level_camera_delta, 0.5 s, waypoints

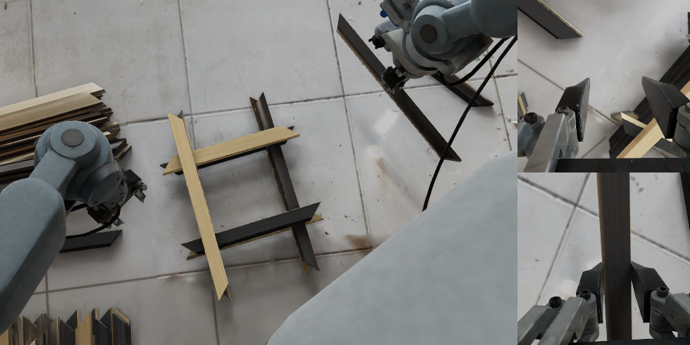R 239 1081 421, -4 100 8, 81 -1 59, 23. L -215 1066 193, 5 100 -3, 66 0 75, 45. Camera 1188, 0 97 24, 100 0 0

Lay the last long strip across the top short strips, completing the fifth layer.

R380501403499523501477 L379509467493431485501
